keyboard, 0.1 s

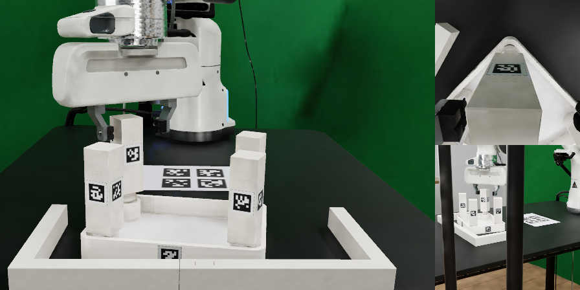R -103 143 659, 3 100 -4, 78 0 63, 69. Camera 276, 1 24 97, 100 -3 0

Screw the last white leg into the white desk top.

-
